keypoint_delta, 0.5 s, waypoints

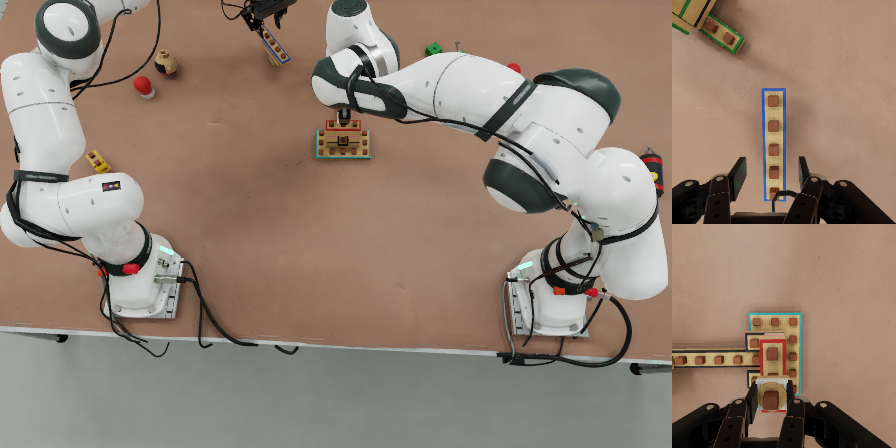R 14 985 680, -1 100 -3, 0 -3 -100, 31. L -202 1000 992, 1 100 0, -83 1 -56, 56. Camera 1138, -1 93 36, 100 1 0

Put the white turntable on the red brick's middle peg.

R497504503503499471502501532 L501515504502500501494501497
